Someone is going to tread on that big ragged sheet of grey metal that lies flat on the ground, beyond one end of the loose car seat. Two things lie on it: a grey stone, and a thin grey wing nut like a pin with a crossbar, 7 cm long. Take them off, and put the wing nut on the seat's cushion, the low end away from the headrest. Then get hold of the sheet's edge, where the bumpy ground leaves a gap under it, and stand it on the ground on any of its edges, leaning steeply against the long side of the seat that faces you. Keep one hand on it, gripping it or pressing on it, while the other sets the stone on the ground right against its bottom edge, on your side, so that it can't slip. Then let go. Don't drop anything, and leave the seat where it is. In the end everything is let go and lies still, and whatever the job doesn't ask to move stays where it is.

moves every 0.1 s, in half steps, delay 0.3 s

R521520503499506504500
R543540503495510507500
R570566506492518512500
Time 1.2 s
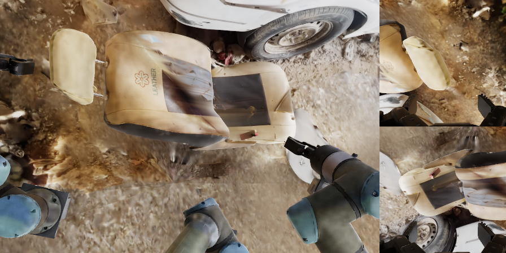C572 R620675286510588546403499523087 L426672327508587548402499519087

R582576504490520514500
R596592506491524518500
R604598505491524518500
R610606504491524518500
R611606499489524516500
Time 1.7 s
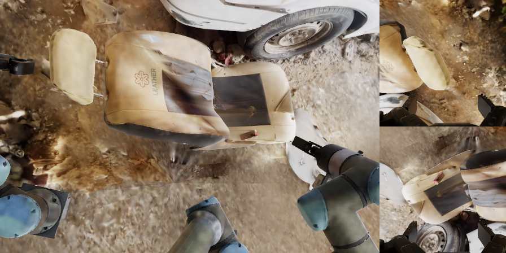C572 R634689287508591540407492535087 L426672327508587548402499519087

R611608497489524516500
R609608498490524514500
R609610498490522514500
R609610496490522514500
R609608496490522512500
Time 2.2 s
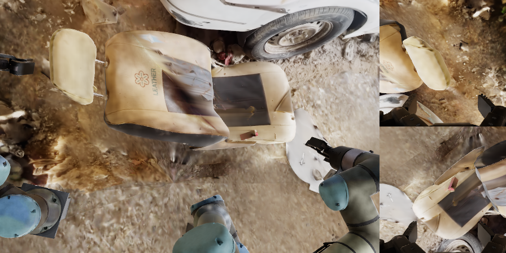C572 R660713288503595532417484553087 L426672327508587548402499519087

R608606494491522510500
R608608494491520510500
R608610494490518510500
R607612494490518510500
R605612494489518508500
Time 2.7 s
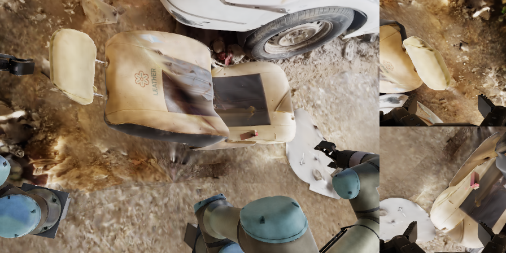C572 R685738287498597525429481568087 L426672327508587548402499519087

R604614493491518508500
R604614493491516506500
R602616491491516506500
R602616493491516506500
R600616491491516506500
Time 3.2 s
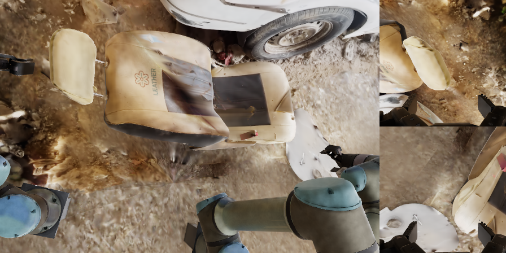C572 R709764285495598518440483578087 L426672327508587548402499519087

R600616491492514503500
R600618491492514501500
R600618491492514501500
R600620489490514502500
R597620488492512501500
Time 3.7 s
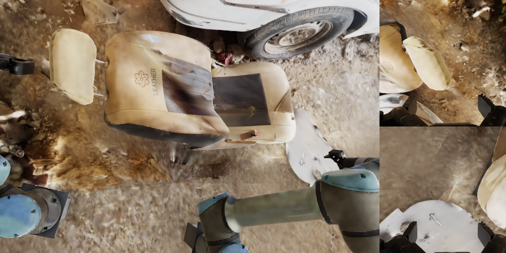C572 R732791284493599512450486586087 L426672327508587548402499519087

R593620488492512499500
R591620489492512499500
R583614488491510497500
R575610487493508497500
R559600488495508497500
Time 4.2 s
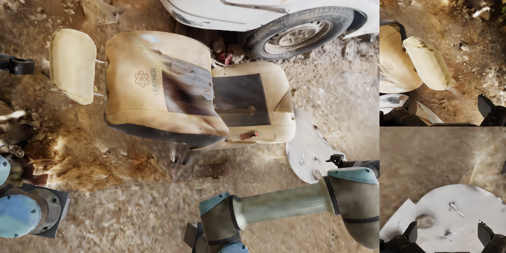C572 R754818282494600506459492591087 L426672327508587548402499519087

R551592491496506499500
R535580492
R526572496498502500500
R511544496
R506518499
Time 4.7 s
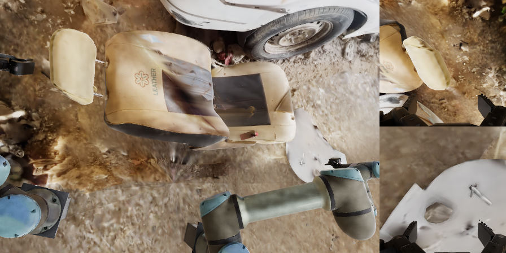C572 R768840280496600502464497593087 L426672327508587548402499519087

hold
hold
R499528496496516501500
R499558492494532501500
R497578492492538501500
R495576495494532501500
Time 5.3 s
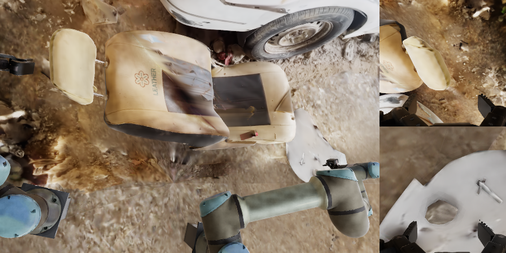C572 R770846279496600501467497594087 L426672327508587548402499519087

R498570498496516501500
R498568500498506502500
R500546502
R496528501
R496514501
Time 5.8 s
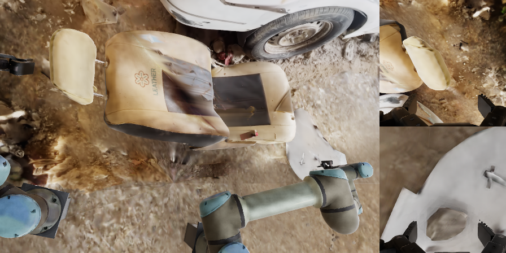C572 R769863278495600498487501599087 L426672327508587548402499519087

R498514502
R500510502
R498506502
R496502501500500500460
R498502500500500500460
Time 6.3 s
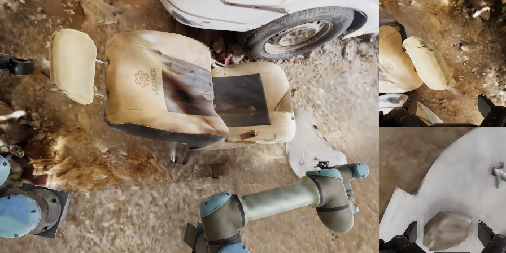C572 R769867278495600498487501599087 L426672327508587548402499519087

R498500500500500500460
R500498502500500500476
R498500502500500500476
R498500502500500500476
R500500500
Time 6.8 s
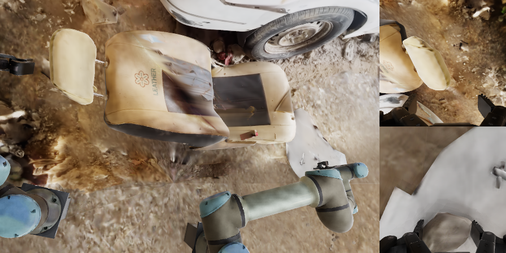C572 R769867278495600498487501599069 L426672327508587548402499519087

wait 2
R498470500
R496442501
R474412502500504500490
R452406502500506500490
R409414501500510498490
R385430501500512498490
R360452499500516498490
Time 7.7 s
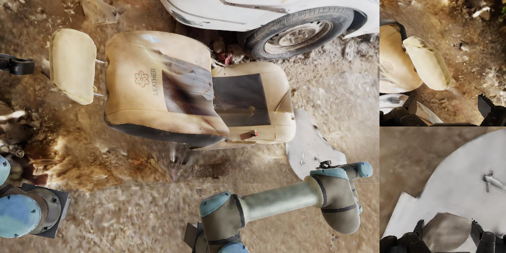C572 R764855278494600498489501599069 L426672327508587548402499519087

R358464498500516500490
R352476499500516500490
R354482498500514500490
R352488499500514500490
R351490497500514500490
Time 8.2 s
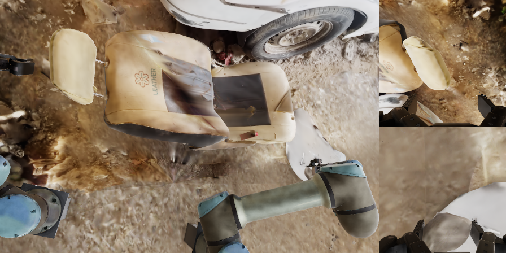C572 R733844277494600498500502600069 L426672327508587548402499519087

R351492497500516500490
R351492497500516498490
R351496497500516498490
R349496497500514500490
R351498497500514500490
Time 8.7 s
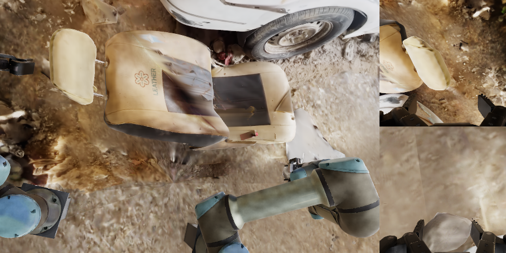C572 R699842276494600499512502599069 L426672327508587548402499519087

R352498499500514500490
R349500497500516498490
R351498497500514500490
R349500497500514500490
R349504495500514500490
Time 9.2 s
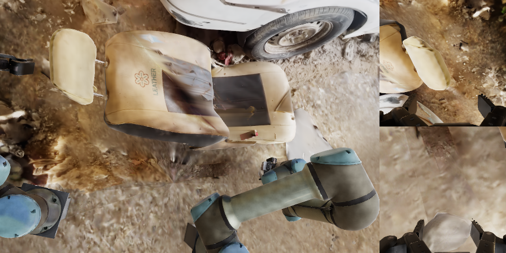C572 R664841275495600499524502597069 L426672327508587548402499519087

R347506493500516500490
R347504493498516500490
R345506494498514502490
R347506493498514500490
R349510493500514500490
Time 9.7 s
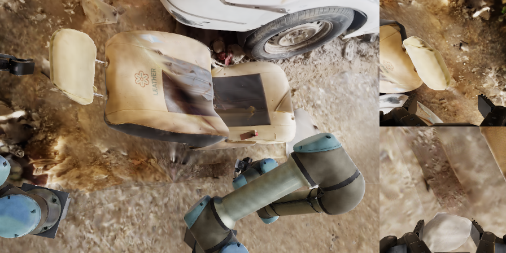C572 R629841274495600499535502593069 L426672327508587548402499519087

R351510493500514500490
R361514491500512502490
R369514492500512500490
R387518493500510500490
R397520493498508500490
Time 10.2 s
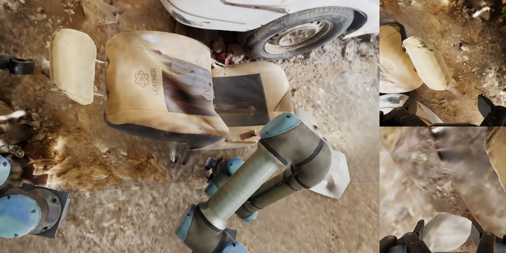C572 R594843273495600500545503589069 L426672327508587548402499519087

R420524493
R428524496
R461518496
R484508499
hold
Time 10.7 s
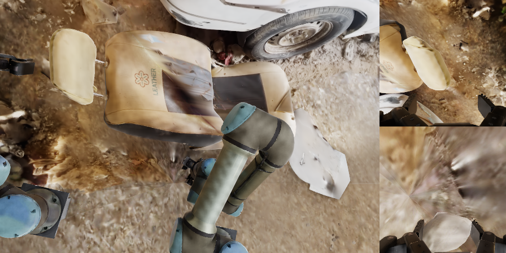C572 R572847272495600499550503586069 L426672327508587548402499519087

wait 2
R500538500504502501490
R500574500509502503490
R500582498507500503490
R500562498
R500534500
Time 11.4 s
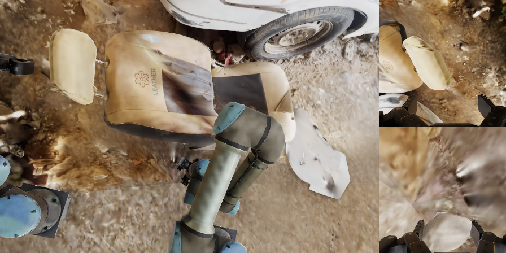C572 R570854272494600502551501586069 L426672327508587548402499519087

R500520498
R500510500
R500512500
R500508500
hold
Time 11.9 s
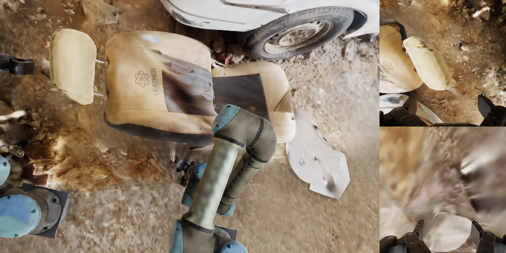C572 R570863272493600503550501586069 L426672327508587548402499519087

R500500500500500500519
R500500500500500500519
R500500500500500500519
R500500500500500500510
hold
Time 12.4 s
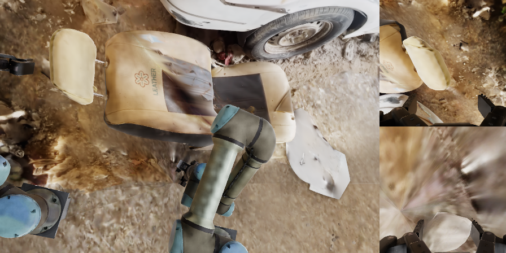C572 R570864272493600503550501586077 L426672327508587548402499519087

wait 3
R502470502 L521522494496500501500
R507440503 L540544487494500499500
R534414508 L567572478490502500500
R561414514 L577582475488502500500
R605434519500498500500 L594596468486502500500
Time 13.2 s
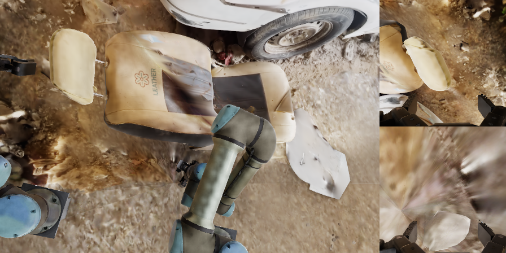C572 R571859272493600503550501586087 L430676326508588546402499519087

R629456519500496500500 L599604463486502500500
R647478518500494500500 L605610460486500500500
R649482515 L606610458486500502500
R651486515500496500500 L606610456487498504500
R652486513 L606610456489496504500
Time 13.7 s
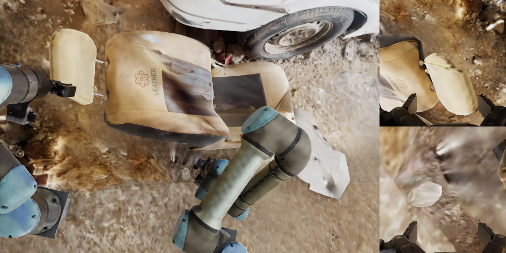C572 R593846275493600502548501588087 L450697318509592537402501521087

R652490513500496500500 L606608454489492504500
R652490513500496500500 L605610452488490502500
R650490513500494500500 L605608450488488502500
R652490513 L603610450488486502500
R652492513500496500500 L603610448490484504500
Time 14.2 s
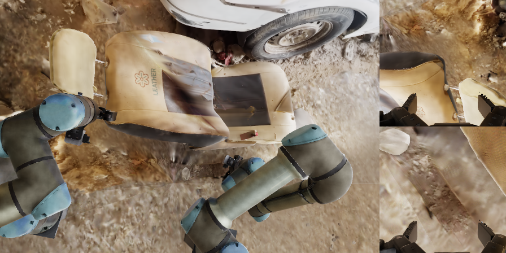C572 R628844278492600502546502589087 L475722308505596528401501516087

R652494513500496500500 L599612447490480504500
R650494513500494500500 L598614445490476502500
R651494515 L597614447490474502500
R651496517500496498500 L595616447492472499500
R651498519500496498500 L595616449494470501500
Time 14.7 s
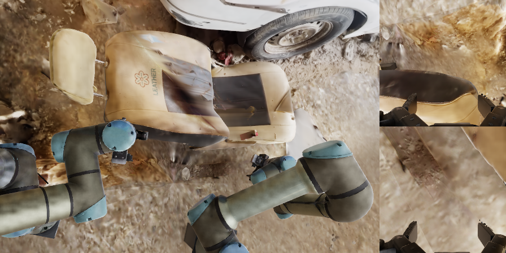C572 R662842281492600502542502591087 L499748296501598520400500502087

R647504518498494500500 L596618453496466499500
R645506520 L596620455496462499500
R646510524498496500500 L593622460495460497500
R644512526500496500500 L591624460495460497500
R643516531 L589626465495460497500
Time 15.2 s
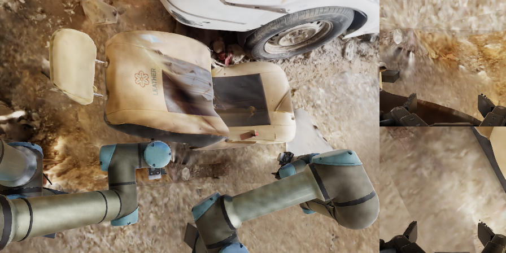C572 R697842286492600501539502592087 L521775285497599515403500477087

R639520533500496502500 L590628467495458497500
R628528535 L588628471495456497500
R617532533500496500500 L587630473495456495500
R596536530 L585630475495456495500
R584538530 L584632480493456495500
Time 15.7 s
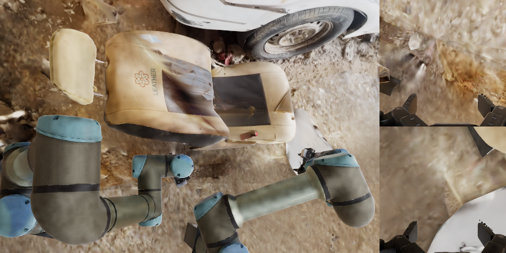C572 R730846293491600501536502593087 L542803277495599510416501446087

R563540526 L578624483493460495500
R551542524 L571618486493464495500
R524528512 L559604490495470497500
R509512507 L552598493495474497500
L540582497496482499500
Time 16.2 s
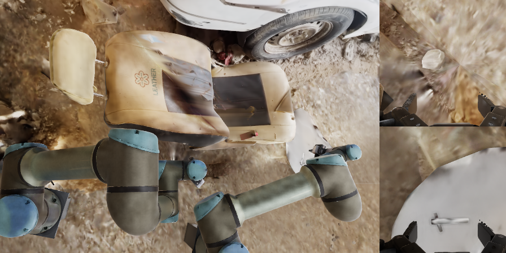C572 R749855300492600501535502593087 L561832272498600504438501421087

L535572500498488498500
L518540501
L506518501
hold
hold
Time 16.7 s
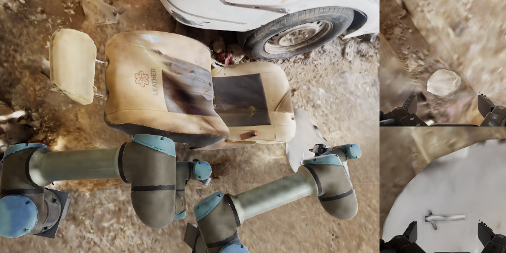C572 R750856301492600501535502593087 L570850272499600501450500414087

R500530500498494502500 L502530498500506500500
R498560498496488503500 L504558497500510500500
R495570497496490503500 L504572499500510500500
R493558497 L502566500
R496536499 L500544500
R496528499 L500528500
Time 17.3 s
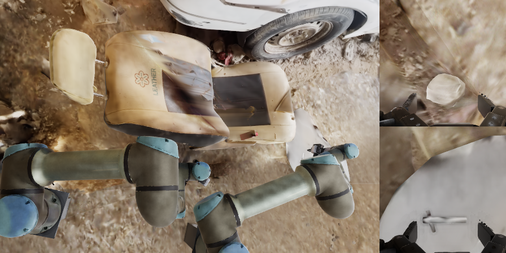C572 R750864301491600499531504595087 L571858271499600501446500416087

R498514498 L500514500
R498508498 L500514500
L500508500
L500504500
R500502500500500500476 L500502500500500500463
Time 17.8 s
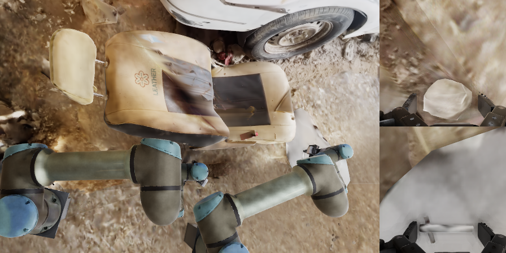C572 R749869300491600499531504595087 L571864271499600501446500416087

R500502500500500500476 L500502500500500500463
R500502500500500500478 L500502500500500500464
R495500495498500500488 L500500500500500500481
R497500496498500500488 L500500500500500500483
R495500497498500500488 L500500500500500500483
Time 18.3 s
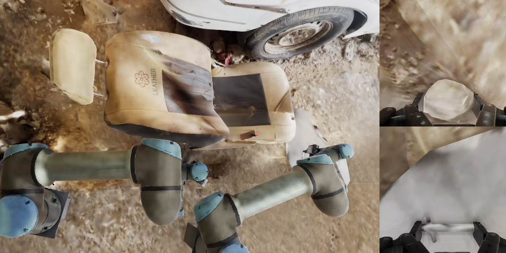C572 R749868301491600499531504595075 L571865271499600501446500416067

L500500500500500500483
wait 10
R498476500 L498478498500502500490
R500450500 L497456496498504500490
R504412501 L486428488498518500490
R504394501500498498490 L477420482498528500490
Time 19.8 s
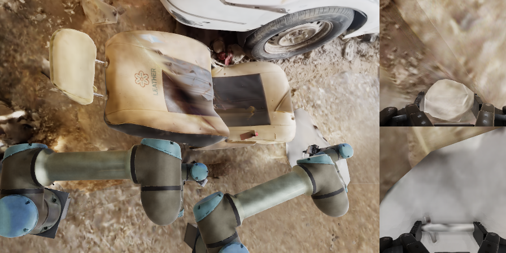C572 R749868301491600498531505595075 L570865271499600501446500416067

R500372502500494498490 L459432472500542502490
R498360502499492496490 L454448467498548500490
R493350505499492496490 L447468464498552500490
R487348508499492494490 L447474462498552500490
R473352519499490494490 L449482462498550502490
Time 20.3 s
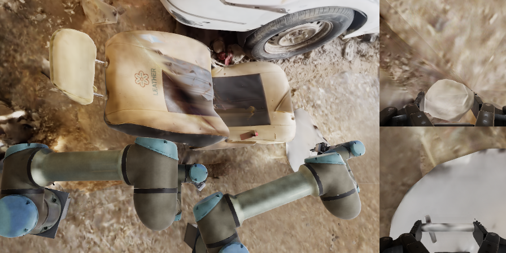C572 R749843301492600498528505596075 L563851267498600500427499432067

R464354526499490492490 L449484464498548502490
R440372543497490494490 L454490465498540500490
R426384553497490494490 L454492467498536500490
R402416569497490494490 L460496468498526500490
R393436575499490492490 L463496472500520500490
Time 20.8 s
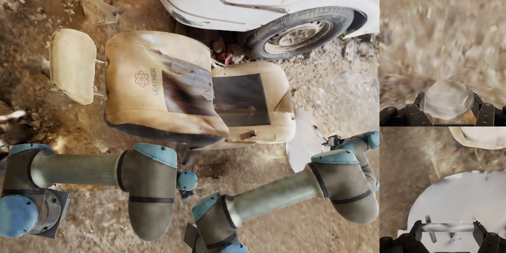C572 R742810305497600496521505598075 L551847259496600500407496464067

R382464583499490492490 L479498481500510498490
R380474583499490494490 L491496493
R378490583497490494490 L504496501
R378496582497490494490
R376504580499490494490
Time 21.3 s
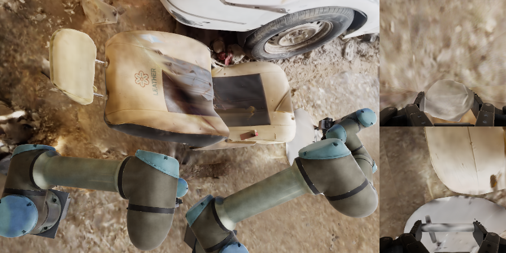C572 R717797323502600494514506599075 L544847253496600500403496478067

R376508580499490494490
R375514578499490494490
R375518576497492494490
R379528567497492494490
R387532562497492494490
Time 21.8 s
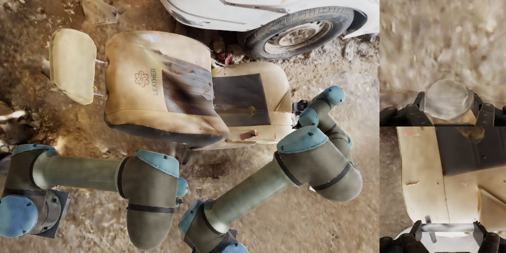C572 R688798341507599492506507600075 L544847253496600500403496478067

R403538551499494496490
R412540543500496498490
R430542530
R441544524
R470528513
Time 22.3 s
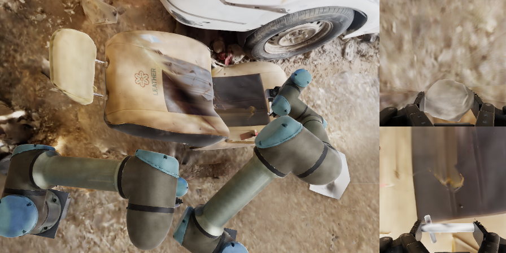C572 R663805355510599491501509600075 L544847254496600500403496478067

R487514506
hold
hold
hold
hold
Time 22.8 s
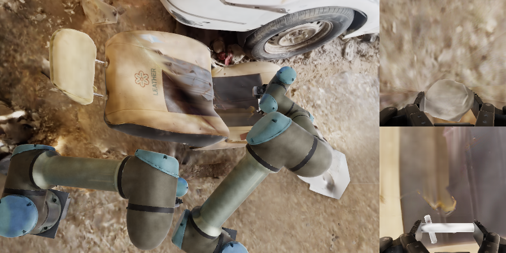C572 R656811358511599491500509600075 L544847254496600500403496478067

R496516499498500498490
R491532495497500496490
R487544494495500495490
R485542494495500495490
R491542495
R499538496
R504528497
R504518497
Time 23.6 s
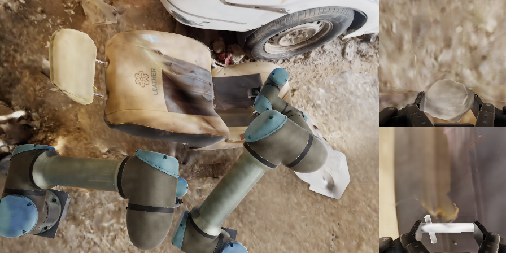C572 R654819357514598488501512599075 L544847254496600500403496478067

R504510499
R504510497
R502506498
R500504498
R500502498500500500514
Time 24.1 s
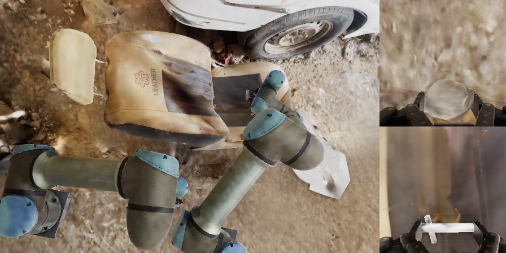C572 R654823357514598488501512599075 L544847254496600500403496478067

R500502498500500500512
R500494500500500500512
R498488500
R497464505
R497440509
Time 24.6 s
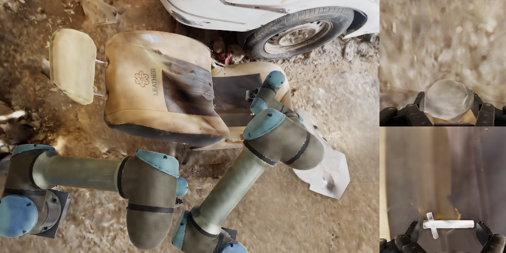C572 R654824356514598488501512599087 L544847254496600500403496478067

R504422511
R512418512
R512444510
R507472507
R501496504
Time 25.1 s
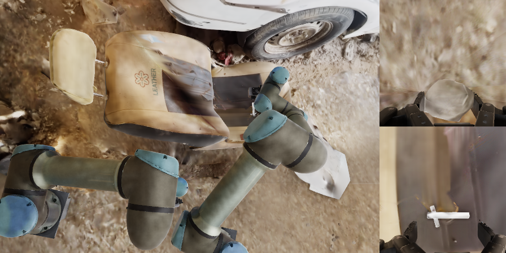C572 R655812358514598488501512599087 L544847254496600500403496478067

R500496502
R500496502
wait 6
R518482487
R536464472502500502500
R562452449511502502500
R573454437517504503500
